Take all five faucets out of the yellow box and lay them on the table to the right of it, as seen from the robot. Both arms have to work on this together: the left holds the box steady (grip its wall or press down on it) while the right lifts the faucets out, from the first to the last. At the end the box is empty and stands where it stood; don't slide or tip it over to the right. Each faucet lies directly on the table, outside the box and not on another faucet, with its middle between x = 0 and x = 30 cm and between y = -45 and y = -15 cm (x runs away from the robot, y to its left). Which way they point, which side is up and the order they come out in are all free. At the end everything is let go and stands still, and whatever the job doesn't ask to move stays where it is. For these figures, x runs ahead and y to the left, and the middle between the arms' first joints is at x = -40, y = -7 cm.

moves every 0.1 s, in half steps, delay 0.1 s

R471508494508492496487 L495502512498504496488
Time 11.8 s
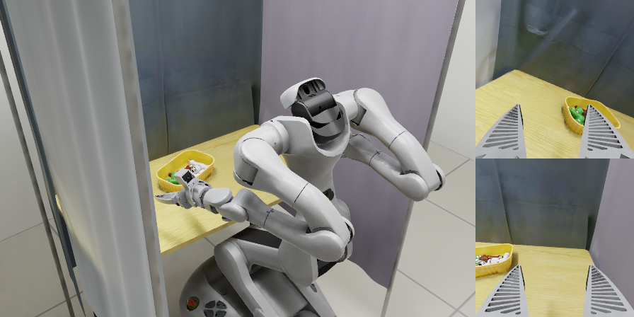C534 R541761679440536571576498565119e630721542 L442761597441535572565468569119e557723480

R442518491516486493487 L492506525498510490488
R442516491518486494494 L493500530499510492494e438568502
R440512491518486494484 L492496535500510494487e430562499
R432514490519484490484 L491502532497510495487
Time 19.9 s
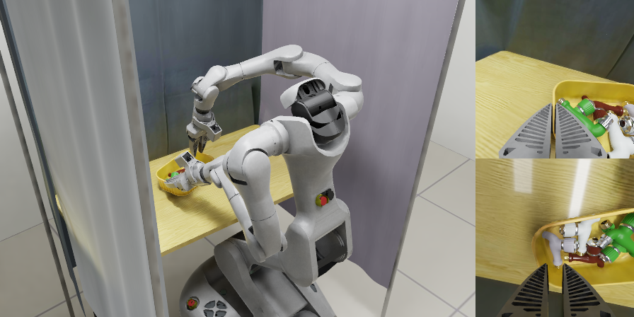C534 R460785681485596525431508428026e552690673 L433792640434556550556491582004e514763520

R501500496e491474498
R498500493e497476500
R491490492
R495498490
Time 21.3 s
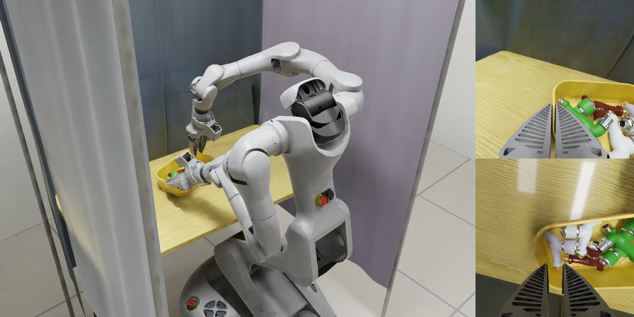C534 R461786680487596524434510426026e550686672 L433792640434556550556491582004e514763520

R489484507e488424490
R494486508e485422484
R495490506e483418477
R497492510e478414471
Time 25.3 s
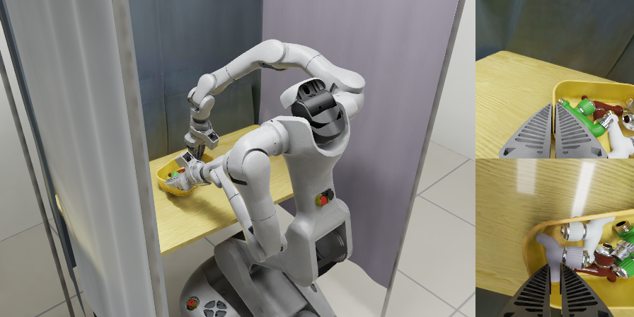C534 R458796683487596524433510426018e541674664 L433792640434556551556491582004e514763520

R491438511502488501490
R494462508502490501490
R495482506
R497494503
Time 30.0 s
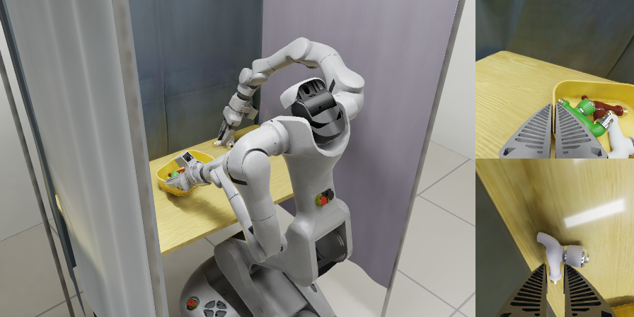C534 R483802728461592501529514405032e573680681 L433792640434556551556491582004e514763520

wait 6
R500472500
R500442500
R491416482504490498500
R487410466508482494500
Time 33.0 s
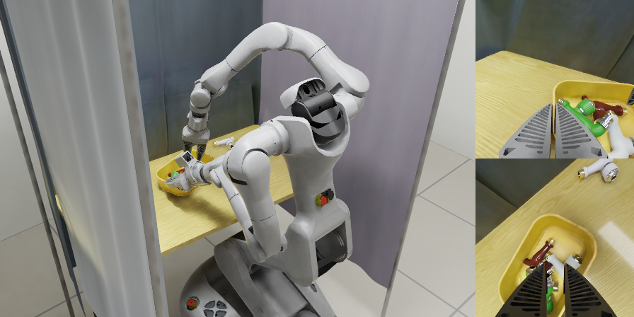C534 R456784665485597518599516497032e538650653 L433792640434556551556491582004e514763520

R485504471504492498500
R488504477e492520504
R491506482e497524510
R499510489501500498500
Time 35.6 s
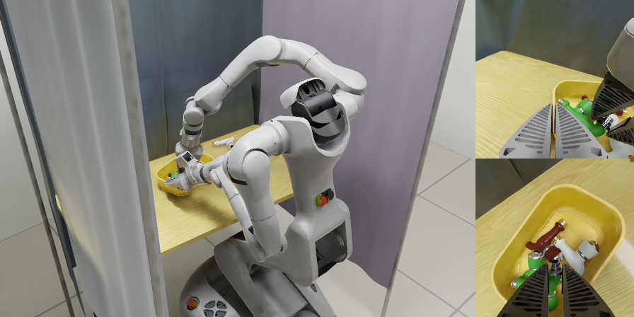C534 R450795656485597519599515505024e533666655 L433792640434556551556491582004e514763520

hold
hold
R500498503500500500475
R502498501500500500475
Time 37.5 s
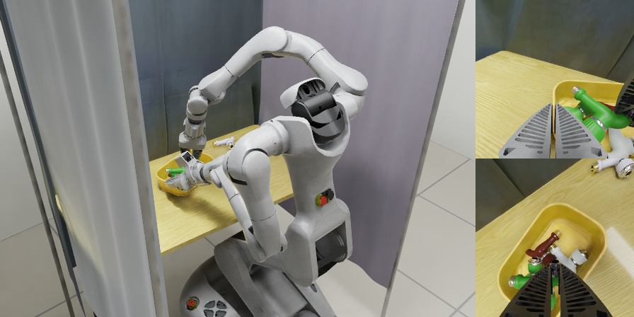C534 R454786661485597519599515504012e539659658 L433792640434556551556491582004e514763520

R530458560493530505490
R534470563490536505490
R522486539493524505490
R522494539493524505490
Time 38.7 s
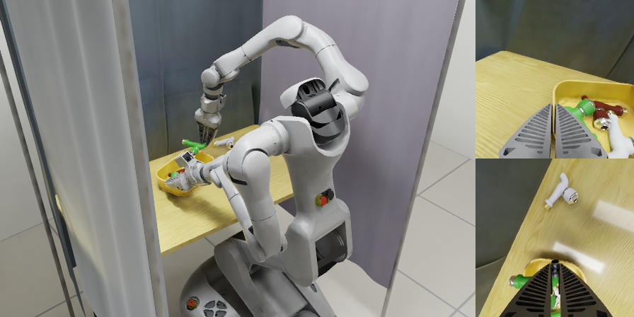C534 R469779689485598514586519452012e555656670 L433792640434556551556491582004e514763520

R522508542493524502490
R527512552490532505490
R523510541492524504490
R523520538492526504490
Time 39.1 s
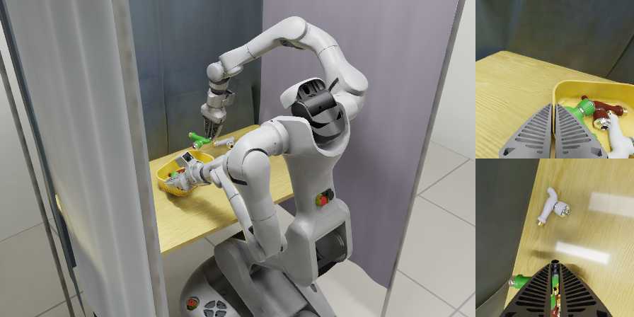C534 R474780699485598512576519437012e559659673 L433792640434556551556491582004e514763520

R526530546490534505490e511524512
R521524534495524503490e506516508
R513534524495520503490
R512550523492528504490
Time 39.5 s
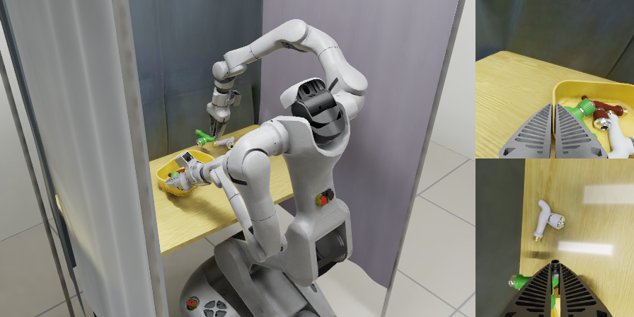C534 R478784707484598510563518425012e562663675 L433792640434556551556491582004e514763520

R513548519493524502490
R508544506496514502490
R502542501496508502490
R501538498496506502490
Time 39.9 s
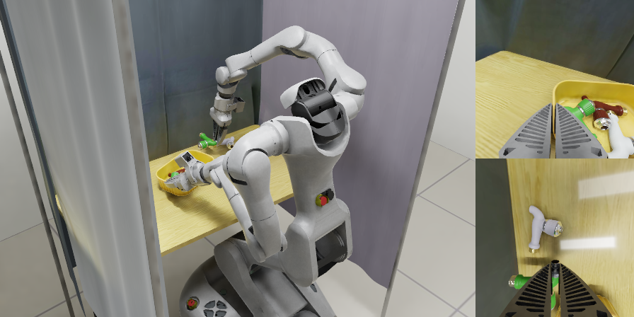C534 R480793711484598510553517417012e562670676 L433792640434556551556491582004e514763520

R498532496496506502490
R497524495
R497520495
R495516493
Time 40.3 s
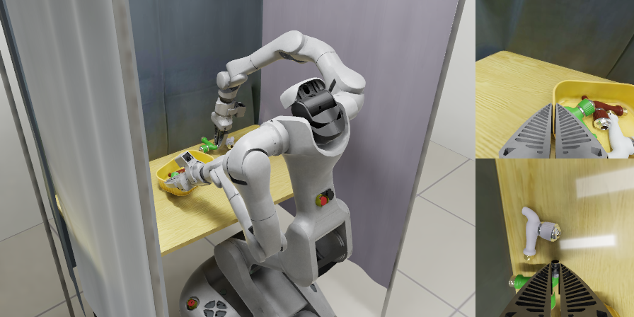C534 R481798711484598509551516415012e561674677 L433792640434556551556491582004e514763520

R495514493
R494514495
R494514495
R495514493
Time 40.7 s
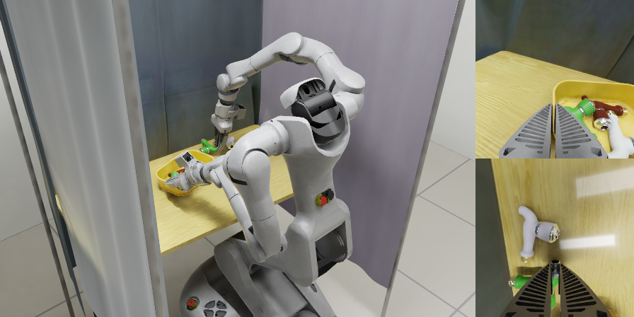C534 R481801711484598509551516415012e561675677 L433792640434556551556491582004e514763520

R495510493
R494506495499502502520
R494502495499502502520
R494502495499500502516
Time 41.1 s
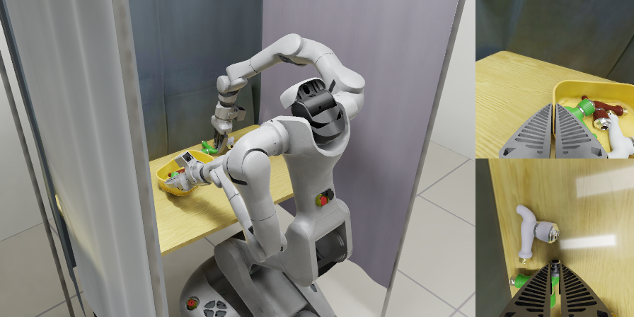C534 R480802711484598509551516415022e561676677 L433792640434556551556491582004e514763520

R497502495
R497502495
R498502496
R498502496
hold
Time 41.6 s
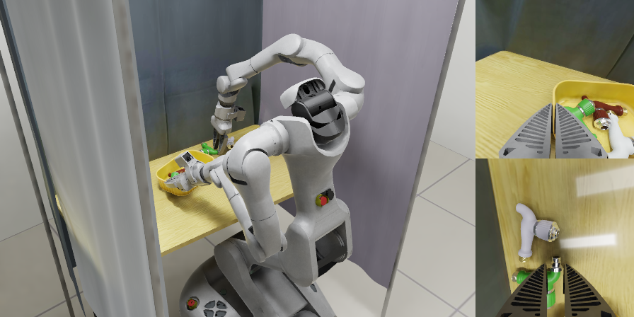C534 R480802711483598508550516415030e561676677 L433792640434556551556491582004e514763520

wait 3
R500472500
R500444500
R492418485497508500500
R483408470494514500500
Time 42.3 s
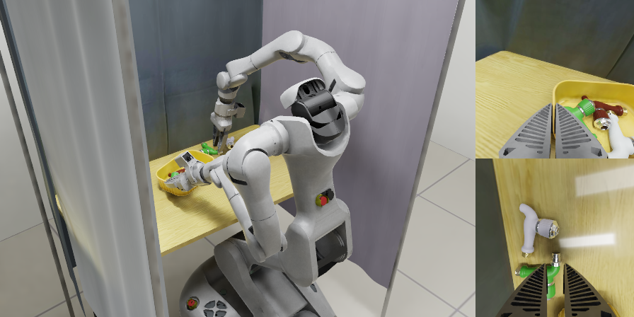C534 R479796709483598507550515414030e561673677 L433792640434556551556491582004e514763520

R477432457493516502500
R474458447492518504500
R477476447492518501500
R477486447492518501500
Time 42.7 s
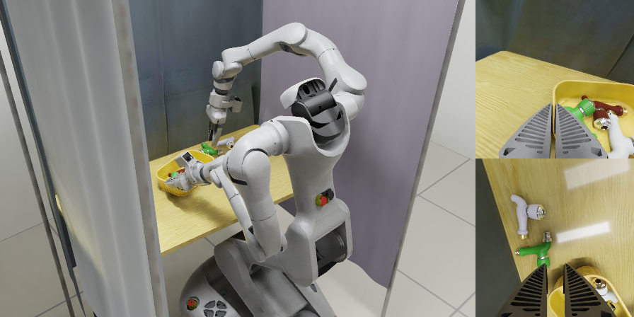C534 R474784699482598503538510408030e560667675 L433792640434556551556491582004e514763520

R474494444492518504500
R477502444492518501500
R478504439490518499500e476502488
R475504440490518502500e478502489
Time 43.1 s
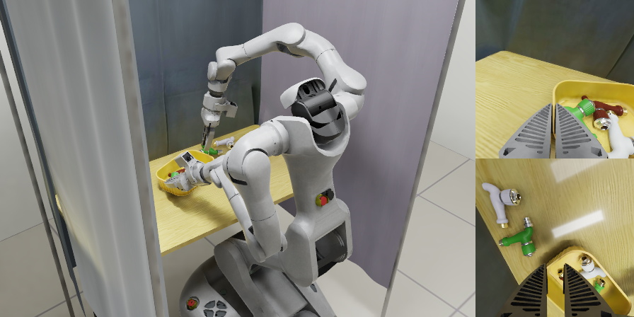C534 R468783686480598498525504403030e556667673 L433792640434556551556491582004e514763520

R476502445493518502500
R477502441492518501496
R476504438489518501500
R475504442490518502500
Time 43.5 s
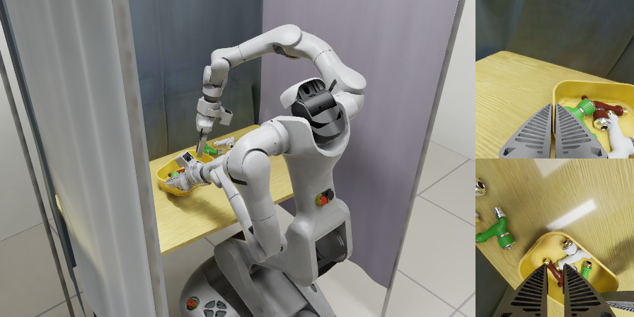C534 R461782673477597494512497401028e552668672 L433792640434556551556491582004e514763520

R475506442492516501500
R477506444492514501500
R479506451493514502500
R484506466494510500500
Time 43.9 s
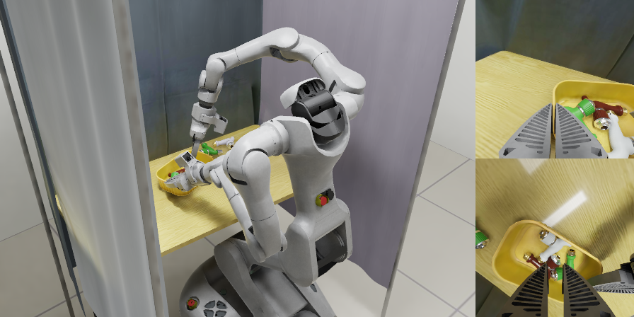C534 R456783661474596491500490400026e549671670 L433792640434556551556491582004e514763520

R488512471
R487514478
R487514478
R489512482
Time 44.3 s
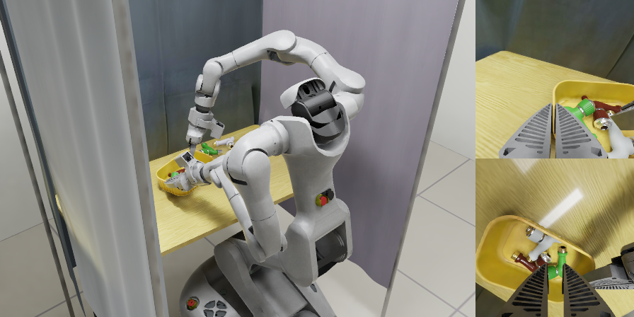C534 R453785656474596490497488401026e547673669 L433792640434556551556491582004e514763520

R492510485500502500500
R493506489
R494506492
R494506492
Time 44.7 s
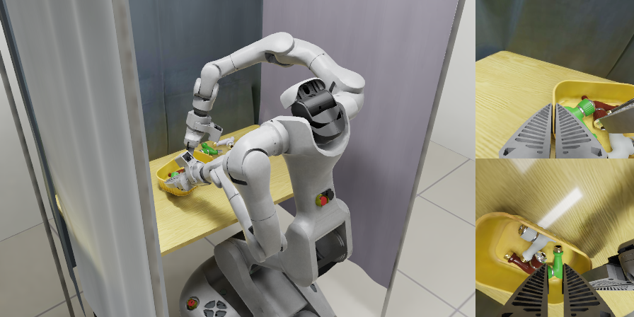C534 R451787653474596490496488401026e545674668 L433792640434556551556491582004e514763520

R494504492
R494504492
R495504496
hold
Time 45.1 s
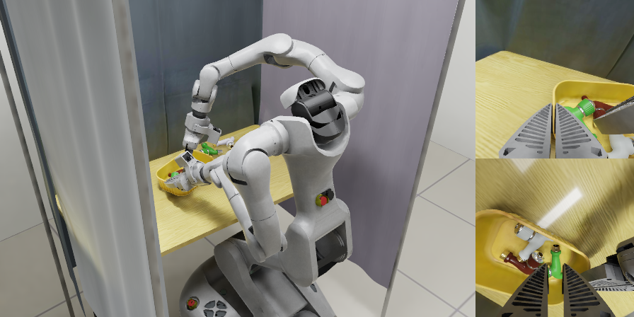C534 R450788651474596490496488401026e544675667 L433792640434556551556491582004e514763520

hold
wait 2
R495520496
R492540491
R494548492
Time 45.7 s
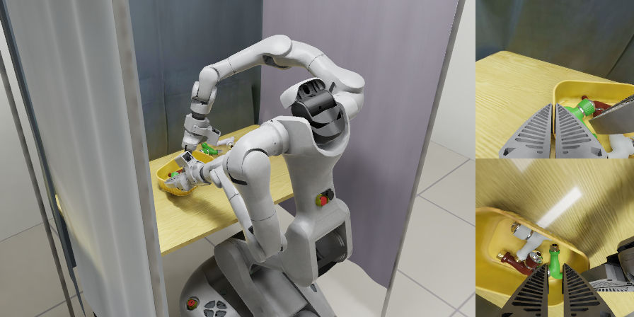C534 R449790650473596489496488401026e543677667 L433792640434556551556491582004e514763520

R494546500
R495538503
R497532500
R499528502
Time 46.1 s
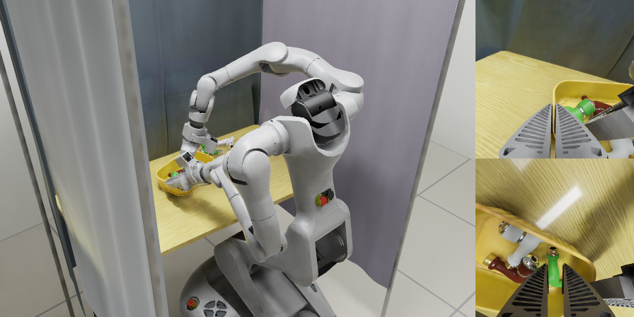C534 R447797649473596489496488401026e541682665 L433792640434556551556491582004e514763520

R497524503
R499520504
R500518503
R502512504
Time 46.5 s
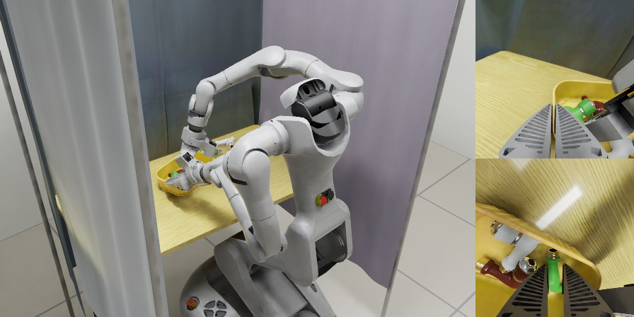C534 R446801648473596489496488401026e539685664 L433792640434556551556491582004e514763520

R503506505
R503504505
R503502505
R503502505
R503504505502498501473
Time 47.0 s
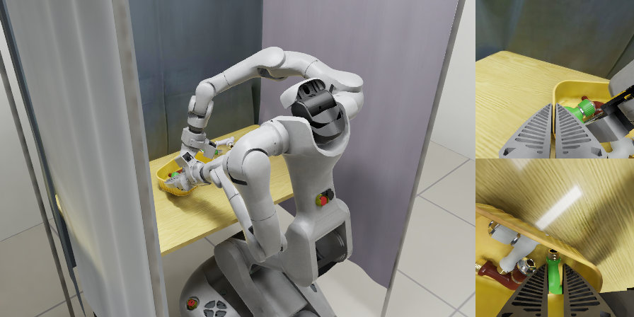C534 R446802648474596489496488401026e539685664 L433792640434556551556491582004e514763520

R502502504502498501473
R502500501500500500482
R502500501500500500482
R502500501500500500482
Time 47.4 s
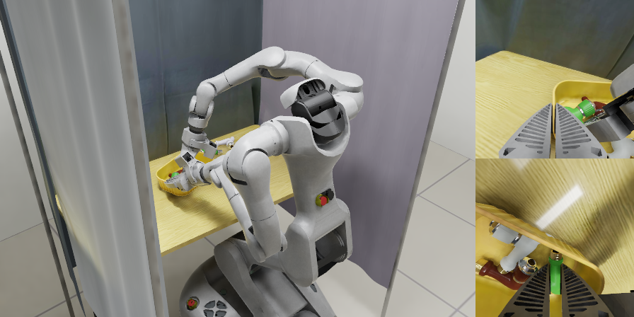C534 R446802649473596490496488401018e540685664 L433792640434556550556491582004e514763520

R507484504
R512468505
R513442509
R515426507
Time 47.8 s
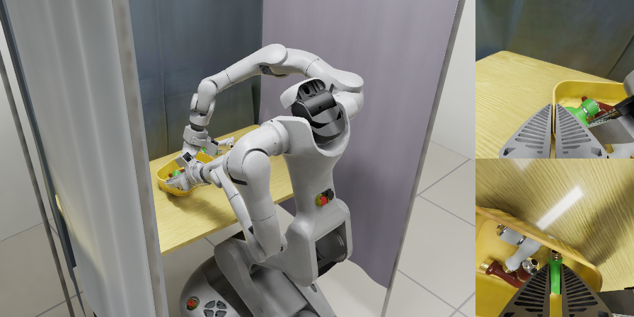C534 R448799650473596490496488401018e541682665 L433792640434556550556491582004e514763520

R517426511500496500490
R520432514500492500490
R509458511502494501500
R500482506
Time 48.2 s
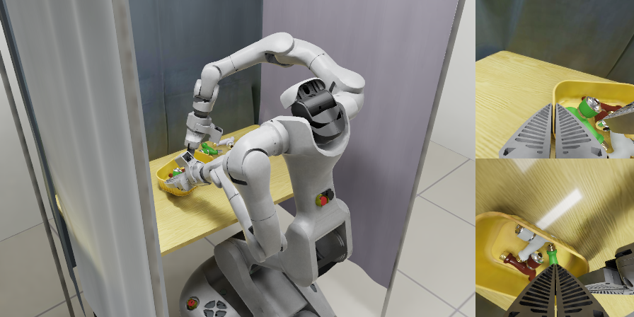C534 R452787652474596489499488401000e545674668 L433792640434556550556491582004e514763520

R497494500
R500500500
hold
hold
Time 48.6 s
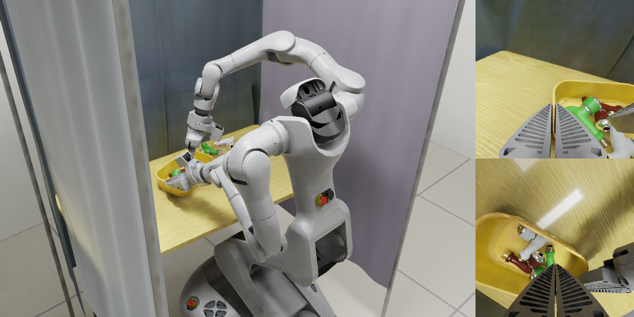C534 R453786652474596489500488401000e546673668 L433792640434556550556491582004e514763520

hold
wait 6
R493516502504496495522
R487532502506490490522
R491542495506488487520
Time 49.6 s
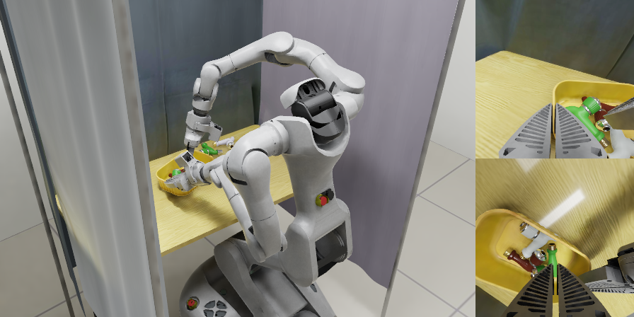C534 R451787653475596490502491400012e543674667 L433792640434556550556491582004e514763520

R495542493508490488508
R498536493504494493500
R500532494
R503528497
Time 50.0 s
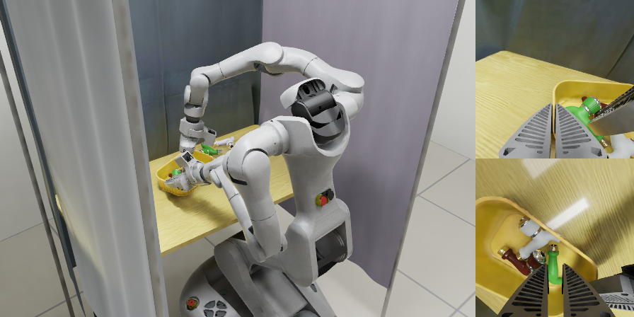C534 R449794652481598493508494400026e535679660 L433792640434556550556491582004e514763520

R503524497
R501518498
R500516500
R500512494
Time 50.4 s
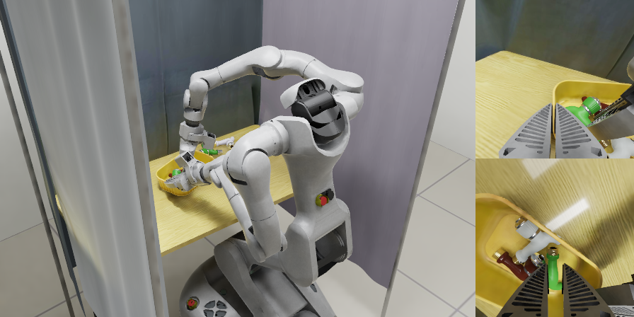C534 R449797652482598493508494400026e534682659 L433792640434556550556491582004e514763520

R499508489503502500500
R499504489
R500504482500500500500
R499504483503500500500
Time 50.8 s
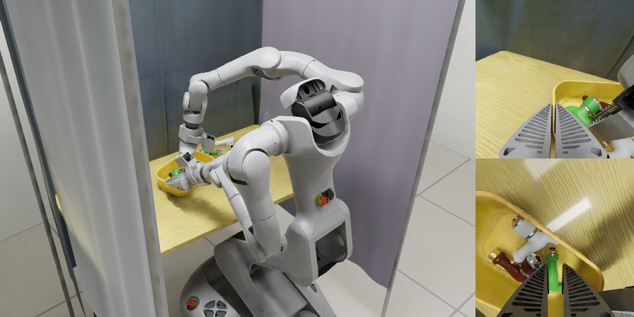C534 R448799651481598495507497400026e534683658 L433792640434556550556491582004e514763520

R498502480
R497502479500500500500
R499502486
R500500487
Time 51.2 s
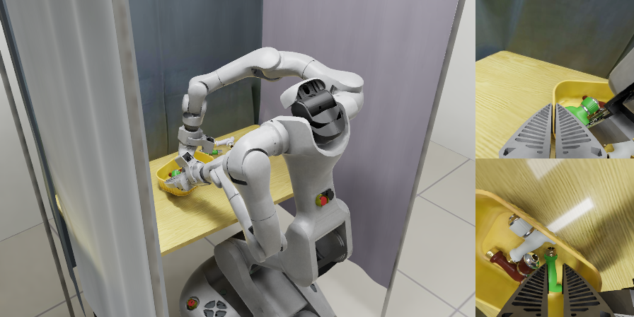C534 R448799650481598498507499400026e533683658 L433792640434556550556491582004e514763520

R502500488
R502500488
R502500488
R502500488
R501500493
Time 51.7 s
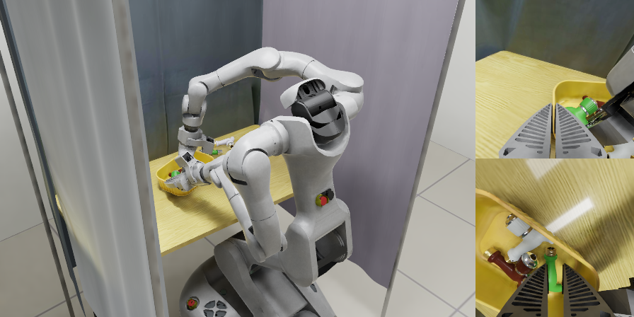C534 R448799649481598497507499400026e533683657 L433792640434556550556491582004e514763520

hold
hold
hold
hold
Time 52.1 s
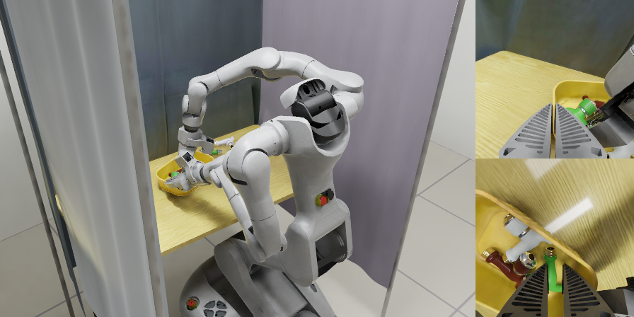C534 R448799648481598497507498400026e534683658 L433792640434556550556491582004e514763520

R504502508495508503500
R507506516488514508500
R506510515492510506500
R501512508
R497512500
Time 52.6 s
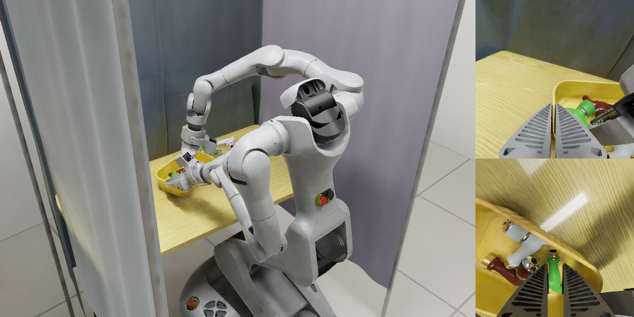C534 R448800650478597493501493400026e537683662 L433792640434556550556491582004e514763520

R496514502
R497512503
R500512506
R501508508
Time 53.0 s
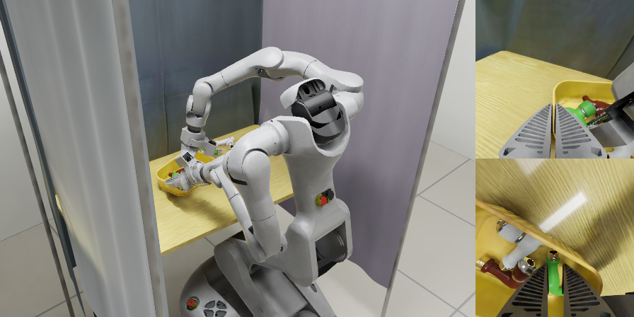C534 R448801649478597492501492400026e537685661 L433792640434556550556491582004e514763520

R501506508
R499506510
R502506510
R502504510
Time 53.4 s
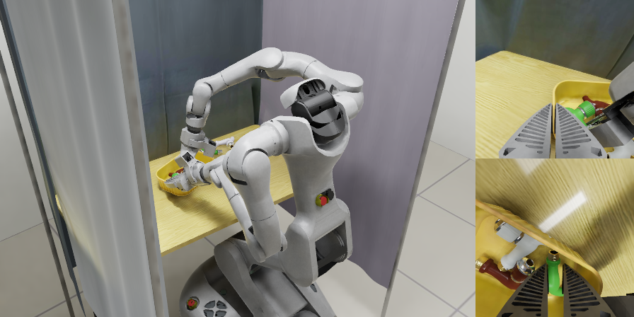C534 R448802649477597492501492400026e537685661 L433792640434556550556491582004e514763520

R502502507503500500473
R500502506503500500473
R502502501500500500482
R502502501500500500483
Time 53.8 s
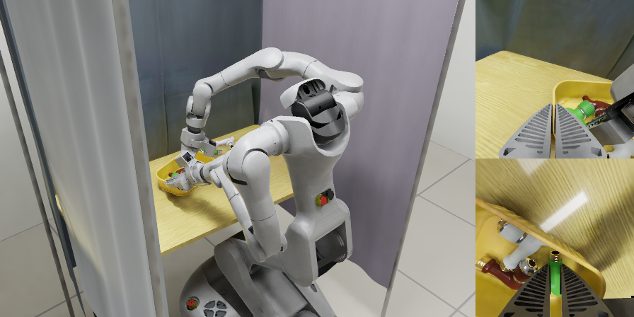C534 R448802650477597493501493400018e537685661 L433792640434556550556491582004e514763520

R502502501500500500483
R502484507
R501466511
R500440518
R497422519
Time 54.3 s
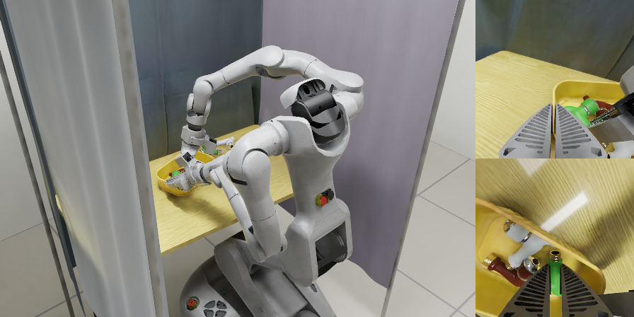C534 R449799652478597493501493400018e538682662 L433792640434556550556491582004e514763520

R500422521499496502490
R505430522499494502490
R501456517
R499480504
